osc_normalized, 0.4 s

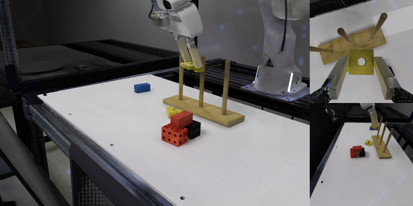R 475 4 183, -41 11 -91, 28 96 -2, 49. Camera 1068 589 352, -58 -74 -34, -79 62 0

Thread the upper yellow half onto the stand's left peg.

[-0.197, 0.241, 0.195, 0.006, -0.003, 0.213, 0.82]
